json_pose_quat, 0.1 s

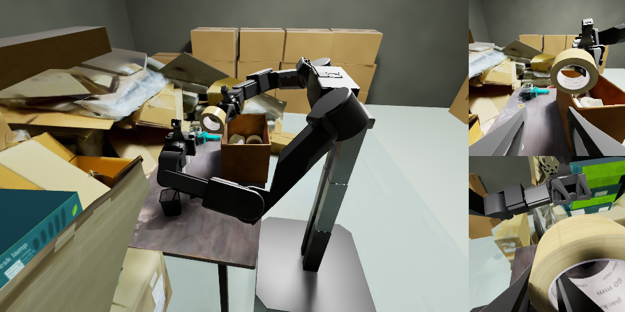R 389 -32 351, 13 96 -23, 98 -17 -14, 25. L 495 130 363, 2 -100 0, -100 -2 0, 45. Camera 216 869 793, 11 -82 -56, -99 -14 0
{"right": {"position": [0.389, -0.032, 0.351], "rotation": [0.442, -0.627, -0.471, -0.436], "gripper": 0.025}, "left": {"position": [0.495, 0.130, 0.363], "rotation": [0.494, 0.506, -0.496, 0.504], "gripper": 0.045}}

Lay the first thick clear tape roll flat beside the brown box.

{"right": {"position": [0.399, -0.009, 0.359], "rotation": [0.464, -0.582, -0.483, -0.461], "gripper": 0.000}, "left": {"position": [0.493, 0.122, 0.362], "gripper": 0.046}}
